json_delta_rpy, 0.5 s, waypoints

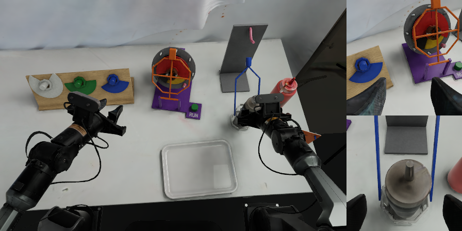R 331 -284 158, 70 3 -72, 5 -100 0, 78. L 298 166 278, 78 -36 -51, -42 -91 0, 45. Camera -5 -8 871, 42 0 -91, -2 -100 -1

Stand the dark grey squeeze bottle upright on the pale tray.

{"right": {"position": {"x": 30.3, "y": -1.2, "z": -33.0}, "rotation": {"roll": 0.1, "pitch": 0.3, "yaw": -0.6}}, "left": {"position": {"x": -0.2, "y": 0.0, "z": -0.2}, "rotation": {"roll": 0.1, "pitch": 0.0, "yaw": 0.0}, "grip": 0.46}}
